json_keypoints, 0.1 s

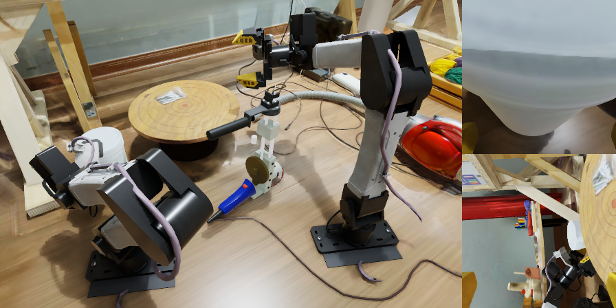R 394 -29 292, 13 99 -10, -4 -9 -99, 93. L 217 349 75, 84 -2 -55, 4 -99 10, 93. Camera -339 86 615, 74 -10 -67, -13 -99 0
{"right": {"points": [378.5, -147.5, 303.5, 395.7, -23.7, 348.1, 391.4, -34.4, 235.2]}, "left": {"points": [116.7, 351.7, 140.9, 219.0, 293.0, 80.4, 214.7, 405.4, 69.5]}}

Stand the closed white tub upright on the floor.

{"right": {"points": [378.3, -147.5, 303.6, 395.4, -23.6, 348.3, 391.1, -34.4, 235.3]}, "left": {"points": [106.8, 356.4, 209.1, 204.1, 298.2, 139.9, 203.9, 412.2, 137.6]}}
